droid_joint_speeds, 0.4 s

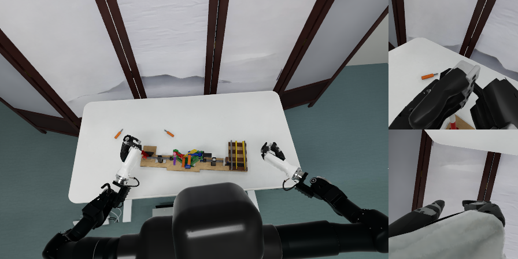R joints 12 -81 34 101 144 -18 -41, 391 -347 219, 94 -18 -29, 13 97 -18, 25, tips -18 140 185, -14 180 189, -25 143 149, -46 148 144, -68 151 138. L joints -7 44 -49 -98 -142 0 34, 457 284 195, 89 29 -36, 39 -89 25, 39, tips 44 113 190, 44 189 193, 49 130 149, 69 135 140, 89 138 130. Camera -7 12 1143, 47 -3 -88, -7 -100 0

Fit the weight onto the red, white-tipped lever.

[0.00, 0.00, 0.00, 0.00, 0.00, 0.00, 0.00, 0.71, 0.000, 0.000, 0.000, 0.000, 0.000, 0.000, 0.000, 0.000, 0.000, 0.000, 0.000, 0.000, 0.000, 0.000, 0.000, 0.18, -0.12, -0.21, -0.03, 0.04, 0.11, -0.06, 1.00, 0.000, 0.000, 0.000, 0.000, 0.000, 0.000, 0.000, 0.000, 0.000, 0.000, 0.000, 0.000, 0.000, 0.000, 0.000]
